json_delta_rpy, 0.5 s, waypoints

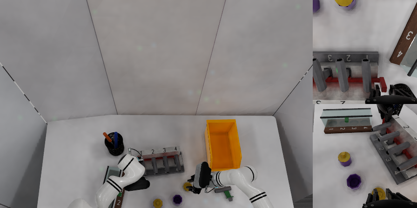R 357 -101 66, 13 48 -87, 97 -25 0, 26. L 472 149 81, 37 3 -93, -9 100 0, 24. Camera 56 58 1359, 48 -2 -88, -3 -100 0

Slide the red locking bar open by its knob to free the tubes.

{"right": {"position": {"x": -0.4, "y": -1.8, "z": 6.0}, "rotation": {"roll": 0.0, "pitch": -0.1, "yaw": -0.1}, "grip": 0.43}, "left": {"position": {"x": 1.1, "y": -1.2, "z": -3.1}, "rotation": {"roll": 0.1, "pitch": 0.0, "yaw": -0.2}, "grip": 0.37}}
